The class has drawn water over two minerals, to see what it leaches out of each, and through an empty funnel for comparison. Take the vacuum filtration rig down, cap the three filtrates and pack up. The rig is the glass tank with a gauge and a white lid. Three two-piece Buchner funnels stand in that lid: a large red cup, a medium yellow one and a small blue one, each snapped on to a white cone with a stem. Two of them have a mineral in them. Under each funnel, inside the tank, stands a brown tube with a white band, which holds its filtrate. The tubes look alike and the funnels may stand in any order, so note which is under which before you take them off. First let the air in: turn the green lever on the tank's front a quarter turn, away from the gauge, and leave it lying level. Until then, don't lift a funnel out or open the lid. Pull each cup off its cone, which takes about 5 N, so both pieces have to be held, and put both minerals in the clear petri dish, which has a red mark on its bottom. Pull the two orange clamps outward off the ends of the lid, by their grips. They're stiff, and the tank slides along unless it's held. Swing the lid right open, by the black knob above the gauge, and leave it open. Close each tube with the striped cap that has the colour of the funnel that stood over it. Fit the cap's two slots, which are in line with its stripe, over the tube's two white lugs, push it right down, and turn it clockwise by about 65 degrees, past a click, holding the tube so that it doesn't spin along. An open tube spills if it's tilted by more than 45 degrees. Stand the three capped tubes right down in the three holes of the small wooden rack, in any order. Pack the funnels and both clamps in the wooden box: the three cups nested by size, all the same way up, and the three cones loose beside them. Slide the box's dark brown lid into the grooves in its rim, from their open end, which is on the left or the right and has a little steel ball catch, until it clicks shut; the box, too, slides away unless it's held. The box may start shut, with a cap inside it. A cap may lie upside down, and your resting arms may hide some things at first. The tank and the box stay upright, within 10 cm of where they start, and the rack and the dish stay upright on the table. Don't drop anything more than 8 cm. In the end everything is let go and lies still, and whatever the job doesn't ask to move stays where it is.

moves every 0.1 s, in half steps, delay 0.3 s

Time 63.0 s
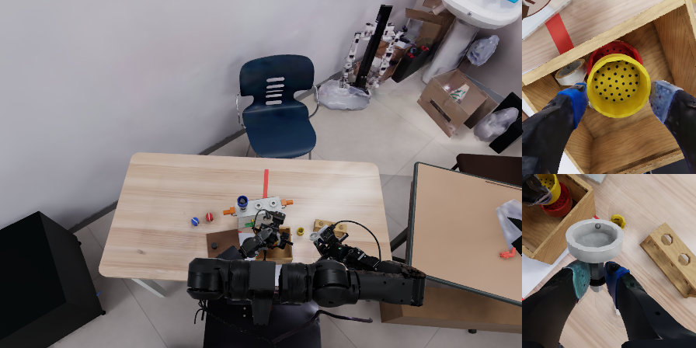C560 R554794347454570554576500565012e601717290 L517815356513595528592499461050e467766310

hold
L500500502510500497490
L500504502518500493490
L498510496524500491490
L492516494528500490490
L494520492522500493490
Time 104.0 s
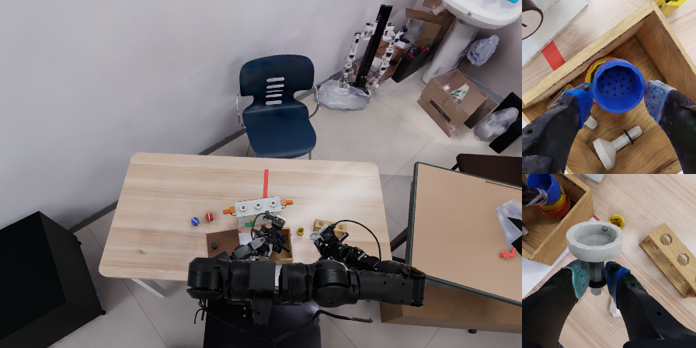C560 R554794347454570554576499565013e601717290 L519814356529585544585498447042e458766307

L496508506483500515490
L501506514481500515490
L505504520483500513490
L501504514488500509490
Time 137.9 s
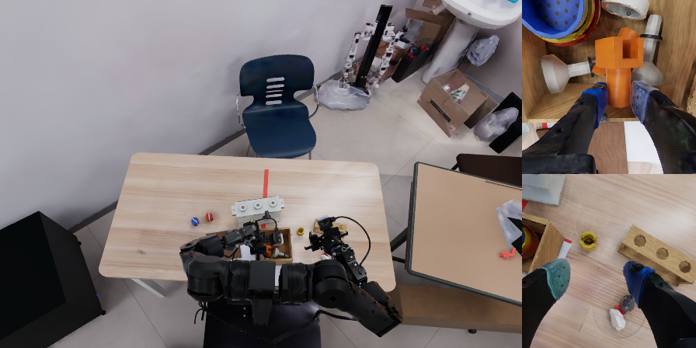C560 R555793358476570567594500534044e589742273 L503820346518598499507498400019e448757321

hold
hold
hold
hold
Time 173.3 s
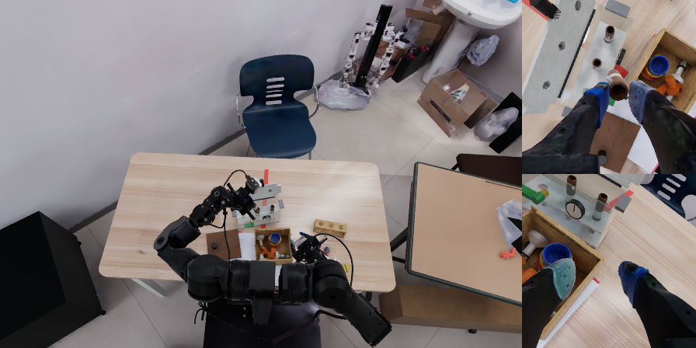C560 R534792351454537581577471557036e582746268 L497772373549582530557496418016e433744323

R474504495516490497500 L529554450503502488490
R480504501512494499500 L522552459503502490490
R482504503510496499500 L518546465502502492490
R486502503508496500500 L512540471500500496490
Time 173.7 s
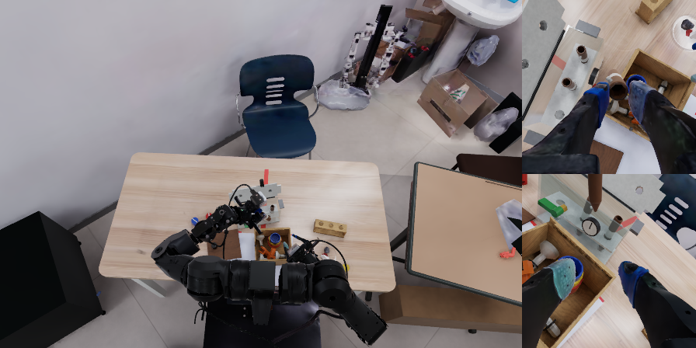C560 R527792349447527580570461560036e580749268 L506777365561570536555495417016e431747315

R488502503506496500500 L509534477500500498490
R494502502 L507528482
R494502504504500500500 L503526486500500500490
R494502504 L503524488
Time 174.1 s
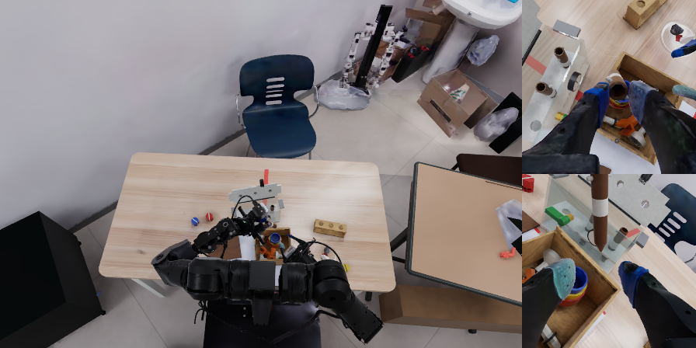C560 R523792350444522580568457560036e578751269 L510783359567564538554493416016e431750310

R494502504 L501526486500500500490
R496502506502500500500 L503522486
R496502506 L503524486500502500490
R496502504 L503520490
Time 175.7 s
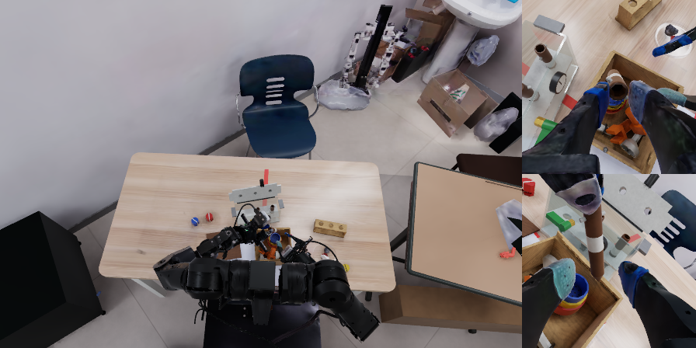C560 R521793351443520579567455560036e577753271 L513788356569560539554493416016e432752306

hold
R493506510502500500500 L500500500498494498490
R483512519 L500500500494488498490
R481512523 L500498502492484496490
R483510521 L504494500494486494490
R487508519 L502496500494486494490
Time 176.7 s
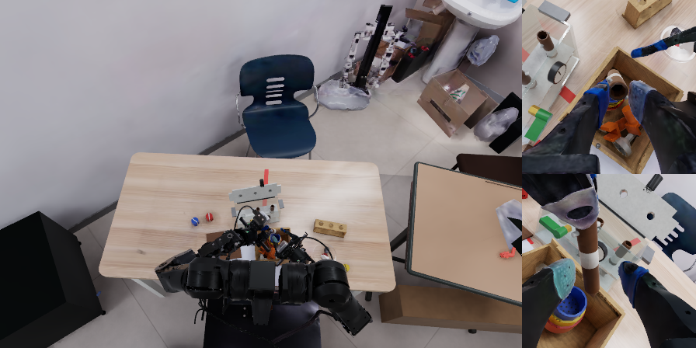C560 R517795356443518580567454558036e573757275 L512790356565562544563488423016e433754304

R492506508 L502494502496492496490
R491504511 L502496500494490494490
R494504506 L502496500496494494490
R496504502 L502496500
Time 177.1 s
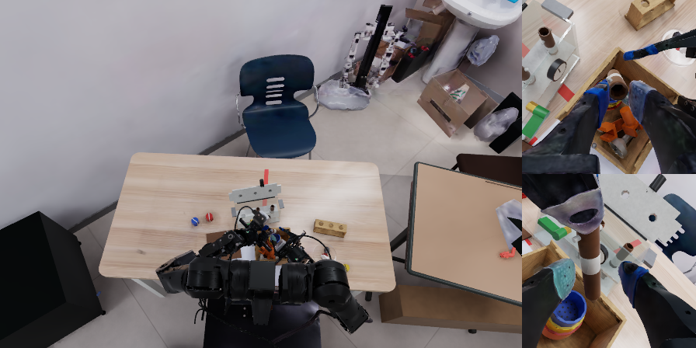C560 R515796358443518580567453558036e571759276 L512790356564562545566486426016e434754304

R498504500498498500470 L502494502
R498502498498498500470 L502496502
R500500500500500500483 L502496500
R502498502500502500490
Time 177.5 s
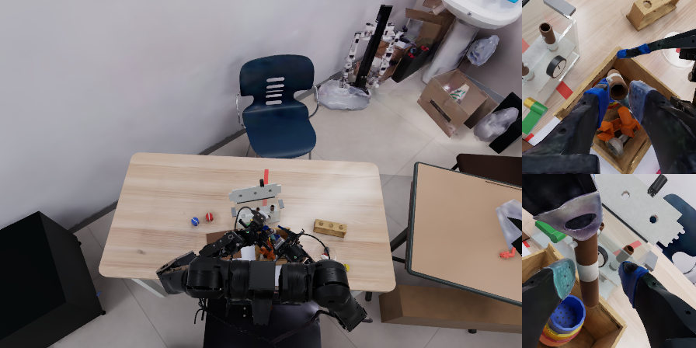C560 R514796359443519580566454559030e570760277 L512790356563562546568484429016e434755303

R502500502500502500490
R502500500500500500490
hold
hold
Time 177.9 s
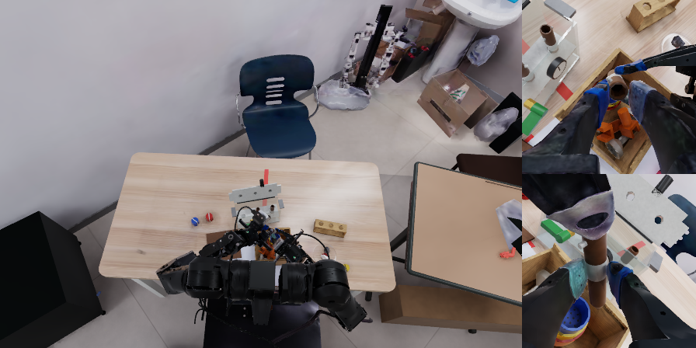C560 R514797359442519579566454560017e570760278 L512789356563562546568483429016e434755303

hold
hold
L502498500500500500524
L502498500500500500524
L500500502502500502517
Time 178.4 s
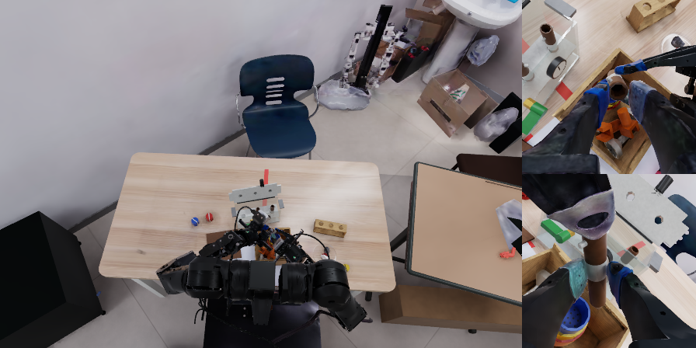C560 R514797359442519579566454560016e570760278 L512789356563562546568483429016e434755303

L498502502
L498502502
L498502502
L496502502
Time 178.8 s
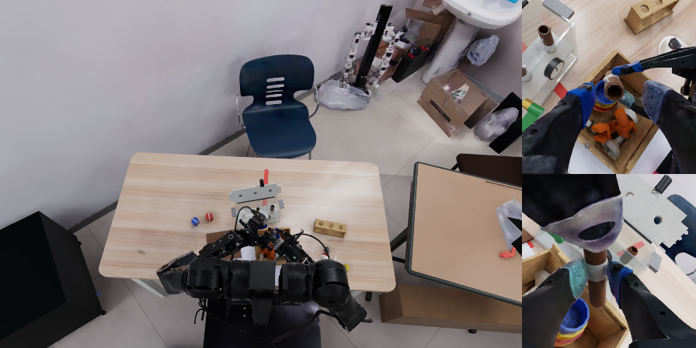C560 R514796359442519579566454560016e570760278 L513789355564562546568482429038e434755303

L494492500
L490484497
L472478498498496502500
L454480501492492504500
L438498507486486507506
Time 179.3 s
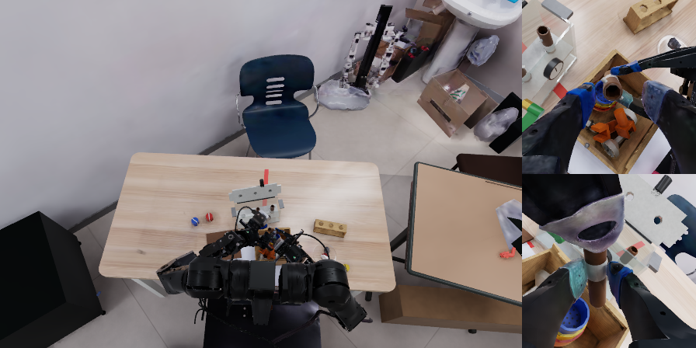C560 R514796359442519579566454560016e570760278 L513788355564562546568482429038e434754303

L431514514486480509506
L439522513486482509500
L441526511484482509500
L435530516482480509500
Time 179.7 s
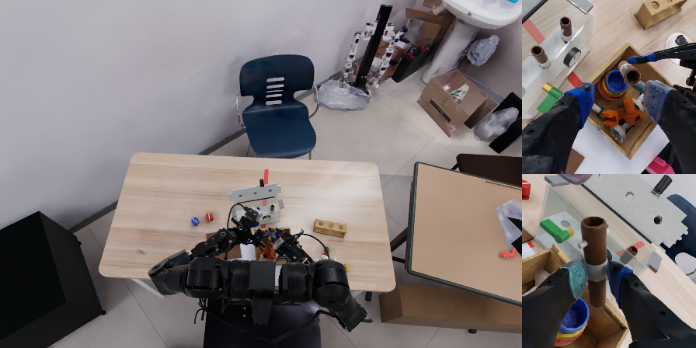C560 R514796359442519579566454560016e570760278 L504785356559566547573481435042e429750302

L431534518483480511500
L429534520483480511500
L427532518483478511500
L429530520485478511500
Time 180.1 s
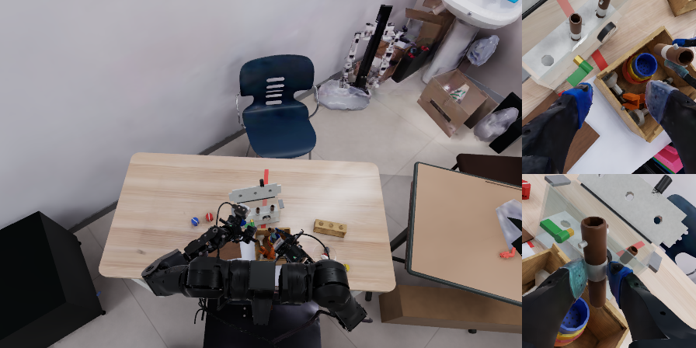C560 R514796359442519579566454560016e570760278 L492790359549573547582480446044e426747301

L431530520484478509500
L429530522484478509500
L429528522485478511500
L431528520484478509500
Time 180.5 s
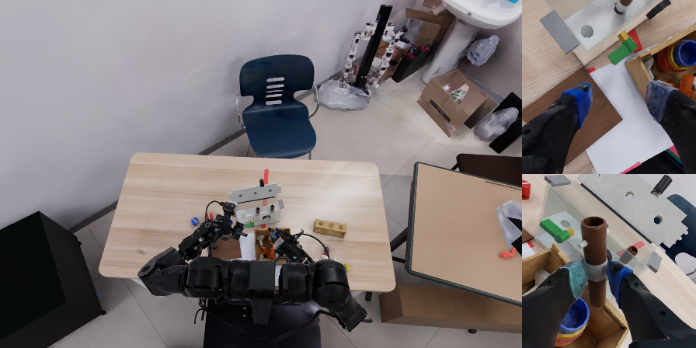C560 R514796359442519579566454560016e570760278 L479796362537582544589481460044e424745301

L429526522484478509500
L431526522484480509500
L433526524486478509500e511510513
L433526522486478509500e513512515
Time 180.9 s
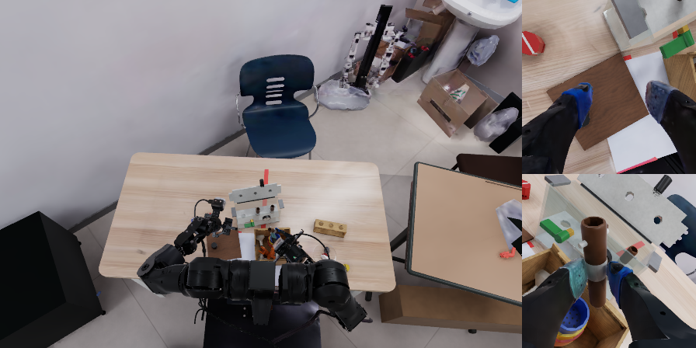C560 R514796359442519579566454560016e570760278 L466802366525589539595484475044e424744302

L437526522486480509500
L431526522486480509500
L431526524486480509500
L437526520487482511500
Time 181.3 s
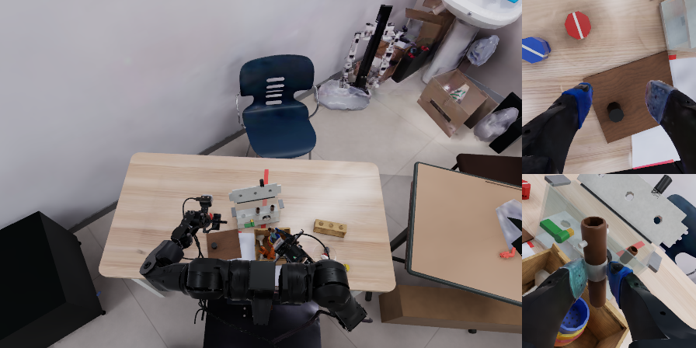C560 R514796359442519579566454560016e570760278 L453808369514594532599489491044e426746305

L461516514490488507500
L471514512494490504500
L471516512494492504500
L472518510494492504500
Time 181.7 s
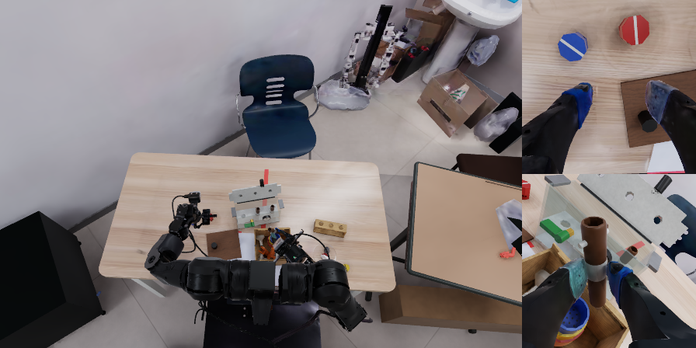C560 R514796359442519579566454560016e570760278 L441812373504597524600494504044e428747310

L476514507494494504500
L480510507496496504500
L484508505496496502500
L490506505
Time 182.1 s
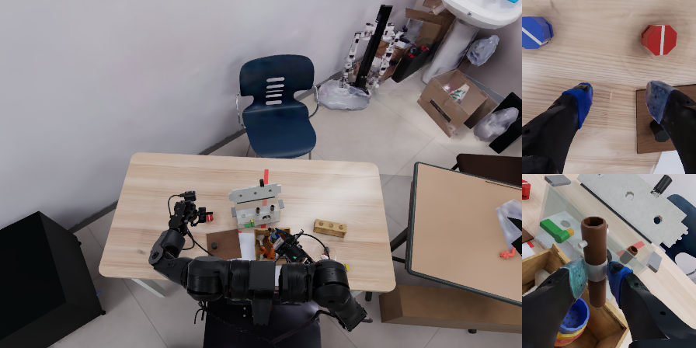C560 R514796359442519579566454560016e570760278 L435815375501598521599497510044e430747314

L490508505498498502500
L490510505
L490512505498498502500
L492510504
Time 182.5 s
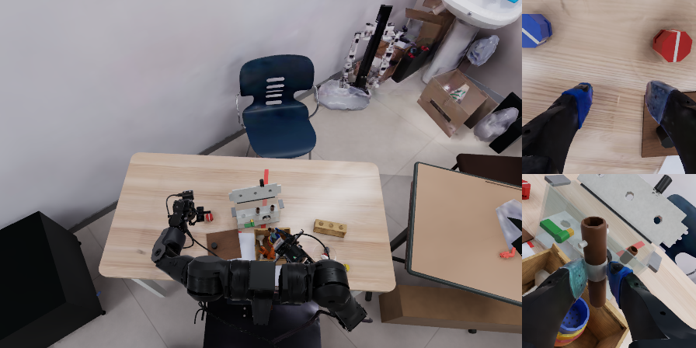C560 R514796359442519579566454560016e570760278 L433817376499598518599498512044e432748316

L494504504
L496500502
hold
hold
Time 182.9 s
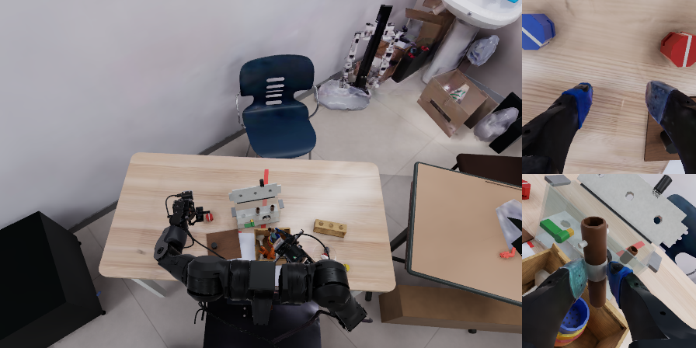C560 R514796359442519579566454560016e570760278 L432819376498599517599499514044e433748317

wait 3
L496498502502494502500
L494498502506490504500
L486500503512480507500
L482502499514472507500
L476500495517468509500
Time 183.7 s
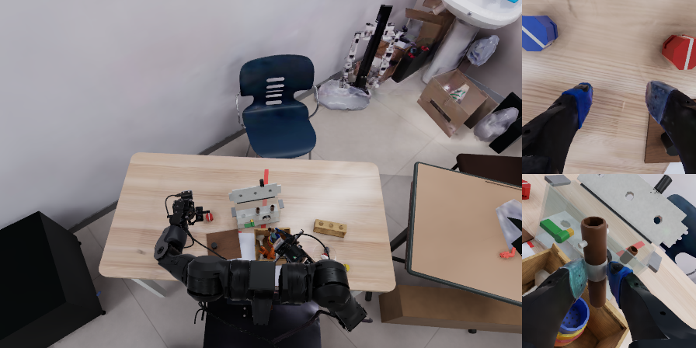C560 R514796359442519579566454560016e570760278 L431819377497598518599500515044e433748317

L478500497519468509500
L480502497519468509500
L480502497519466509500
L482502497519466509500
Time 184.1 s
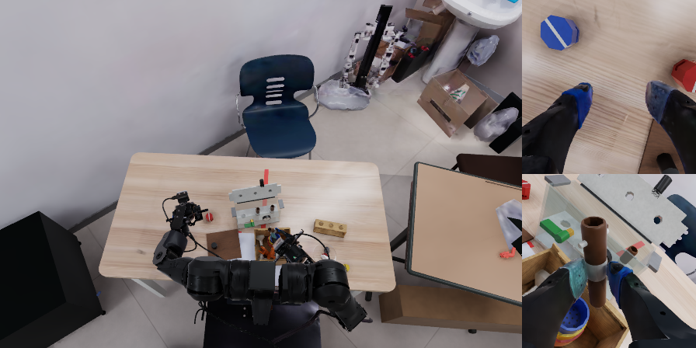C560 R514796359442519579566454560016e570760278 L427819378486595528594504534044e433750313

L488504497518466507500
L486504497518466507500
L486504497518466505500e537534484
L494506496512480501500e531528488
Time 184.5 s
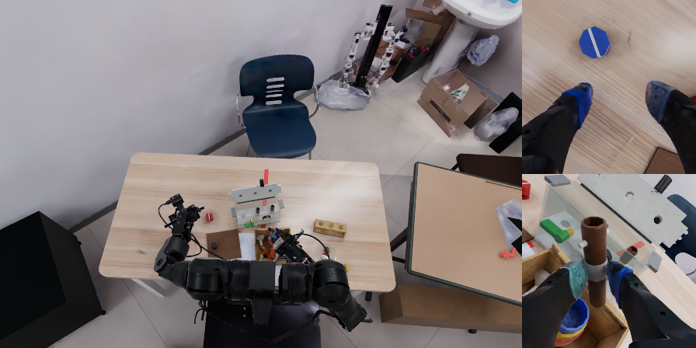C560 R514796359442519579566454560016e570760278 L421818378469588537583506556044e434753309

L494510494506484500500
L488512495506484502500
L486508499508484504500
L492508498504488502500
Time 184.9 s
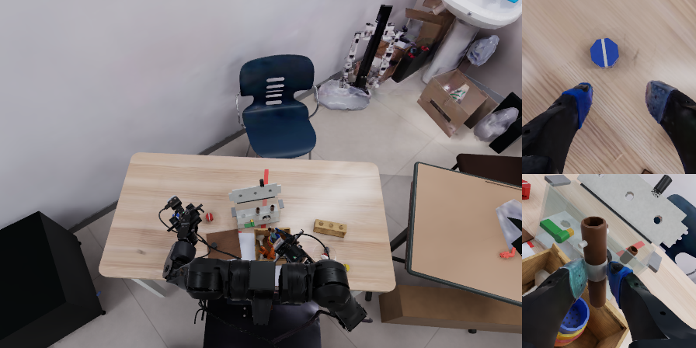C560 R514796359442519579566454560016e570760278 L419818379459582540572502570044e439758307

L492510498502492500500e526514505
L490510503502494502500e526512507
L496512500500494498500
L500508500
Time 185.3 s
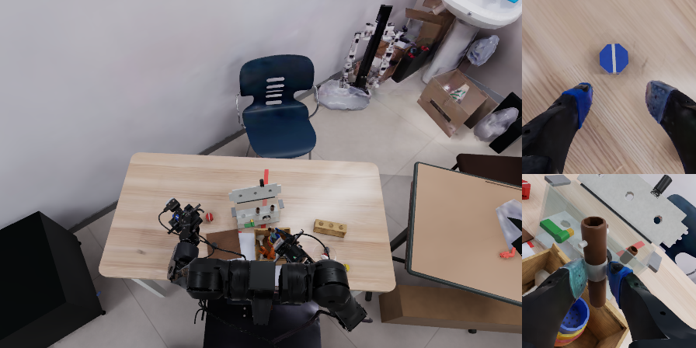C560 R514796359442519579566454560016e570760278 L417819379453579540566501575044e442760308

hold
hold
hold
hold
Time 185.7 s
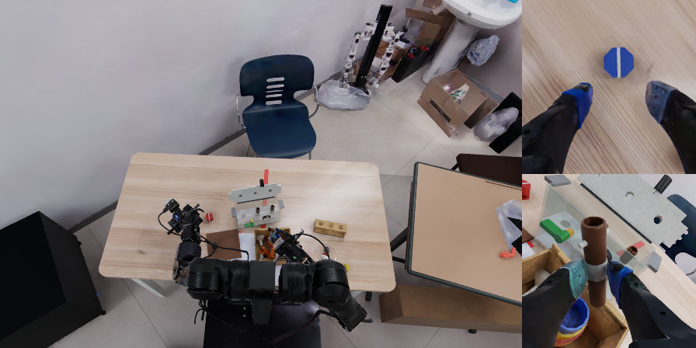C560 R514796359442519579566454560016e570760278 L416821379452579539564501577044e445761309

L496510504
L491520511
L489524511
L488522509
L490518507
L494516506
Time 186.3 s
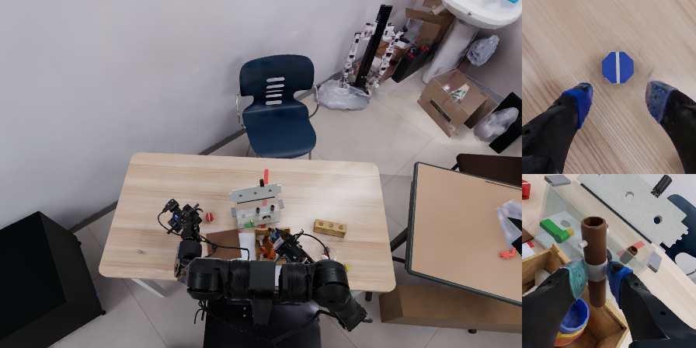C560 R514796359442519579566454560016e570760278 L415823381452578540564501577044e446760311

L496514506e517496523
L498510504
L496510502
L494510504
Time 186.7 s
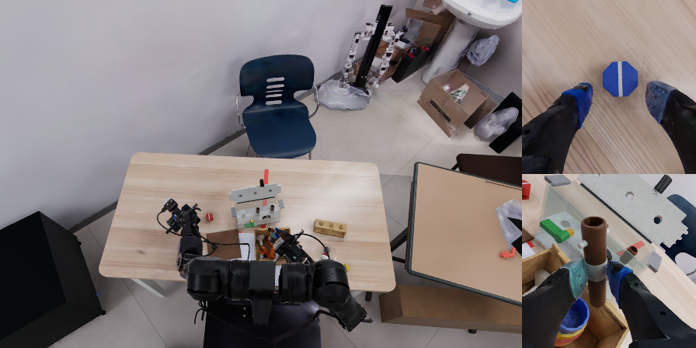C560 R514796359442519579566454560016e570760278 L412826382452578540564501576044e448759316

L494508504
L498506502
hold
L500502500500498500471
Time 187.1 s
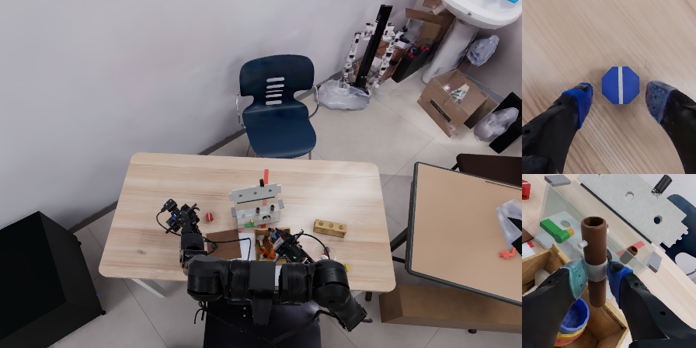C560 R514796359442519579566454560016e570760278 L411828383452578539564501577044e450759319

L500500500502498500471
L502500500500498498482
L500502500500498498486
L500502500500500500486
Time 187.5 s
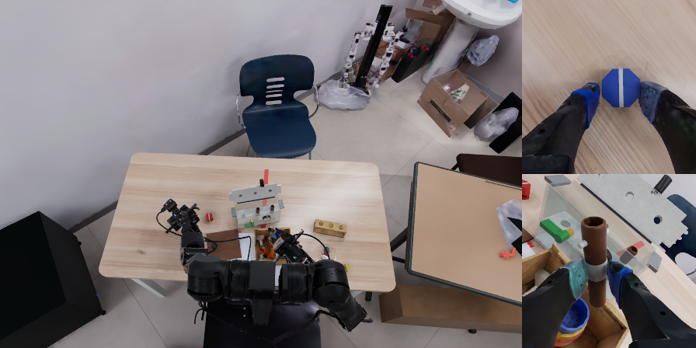C560 R514796359442519579566454560016e570760278 L411829383452578539564501577031e450758320

L500500500500500500486
hold
hold
hold
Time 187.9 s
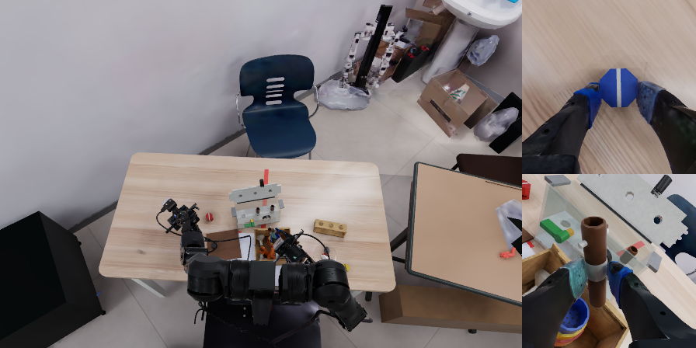C560 R514796359442519579566454560016e570760278 L411829383452578539563500577029e450758320

hold
L505496488
L513492477500504500490
L522490459500508500490
L523488451498508500490
L520486455500508502490
L509492473
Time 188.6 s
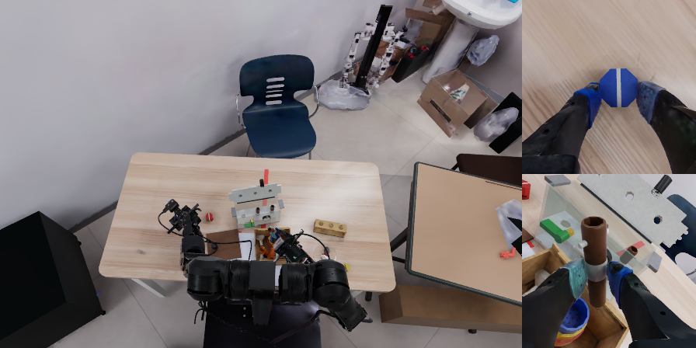C560 R514796359442519579566454560016e570760278 L415827382454579541565499576029e450760315

L507498476500504500490e510510471
L507498476e515510473
L513500477500502500490
L515504479
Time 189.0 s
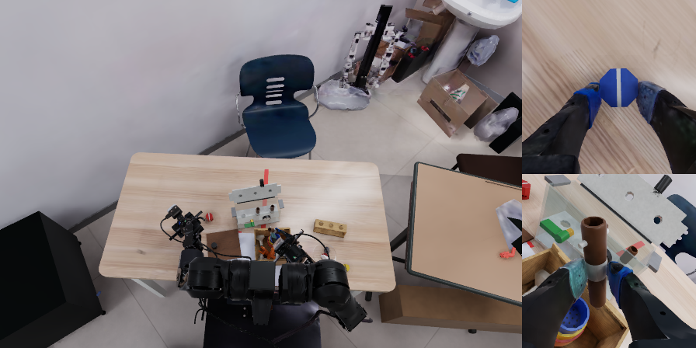C560 R514796359442519579566454560016e570760278 L418825375455578543568499573029e448763304

L505502486
L502508492
L500512494498502502490e520506501
L500514494e524508503
